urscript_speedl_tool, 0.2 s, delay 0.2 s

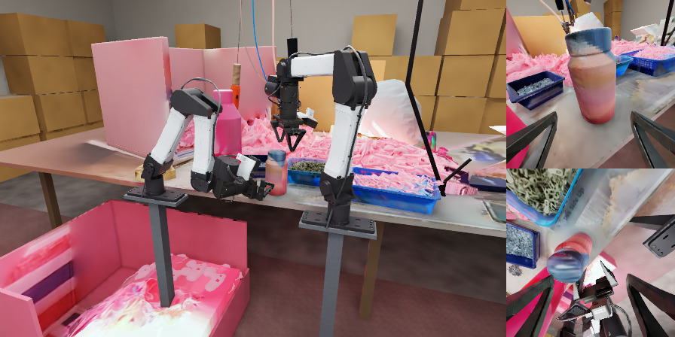R 114 247 997, -1 99 10, 33 10 -94, 94. L 27 383 990, 71 11 70, 69 11 -72, 98. Camera 447, 0 32 95, 100 0 0

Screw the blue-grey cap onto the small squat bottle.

speedl(in_tool([0.001, -0.001, 0.000, 0.00, 0.00, 0.00]), a=5) # right
rq_move(10) # right
speedl(in_tool([0.003, 0.001, 0.003, -0.01, 0.01, -0.01]), a=5) # left
rq_move(0) # left
